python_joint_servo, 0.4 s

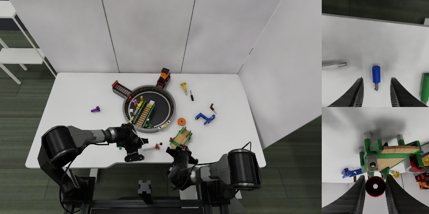R joints 86 91 -25 -60 61 -23, 171 -159 87, 74 -19 -65, 35 93 14, 23. L joints -55 101 -51 10 42 109, 187 77 44, 9 2 -100, -15 99 0, 29. Camera -106 -36 939, 51 -2 -86, 1 -100 3
right.servo_j([1.503, 1.593, -0.445, -1.050, 1.065, -0.398])
right.gripper.move(0.023)
left.servo_j([-0.963, 1.765, -0.888, 0.179, 0.731, 1.909])
left.gripper.move(0.029)

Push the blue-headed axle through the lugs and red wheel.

right.gripper.move(0.000)
left.servo_j([-0.958, 1.811, -0.869, 0.194, 0.666, 1.898])
